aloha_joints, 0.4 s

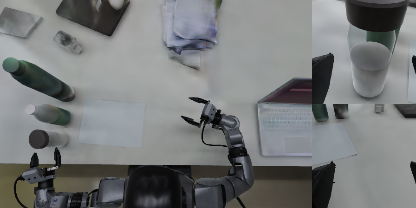R joints -15 -50 9 0 45 2 57, 284 -113 131, 38 91 -18, 92 -39 -2, 79. L joints 13 21 91 -3 -13 25 -71, 94 450 128, 95 26 -19, 27 -96 1, 79. Camera 146 7 850, 21 1 -98, 2 -100 -1
[0.219, 0.370, 1.597, -0.060, -0.222, 0.436, -1.244, 0.99, -0.262, -0.878, 0.161, -0.001, 0.779, 0.038, 0.989, 0.99]

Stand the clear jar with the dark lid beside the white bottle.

[0.291, 0.310, 1.690, -0.070, -0.284, 0.407, -1.335, 1.00, -0.262, -0.878, 0.161, -0.001, 0.779, 0.038, 0.989, 1.00]
